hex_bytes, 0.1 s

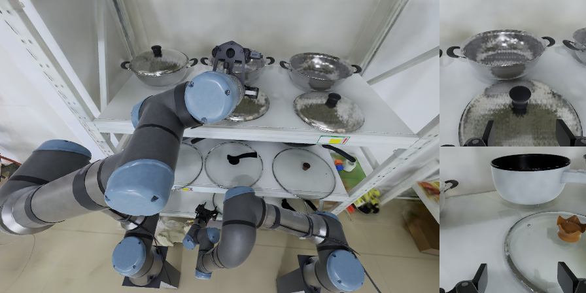R -61 1165 507, 33 43 84, 93 3 -37, 76. L 48 296 502, 20 46 87, 97 0 -23, 67. Camera 1239, 0 75 66, 100 0 0

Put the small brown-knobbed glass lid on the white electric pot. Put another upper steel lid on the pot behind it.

83B87684C73A8888422468008008008008008003D2
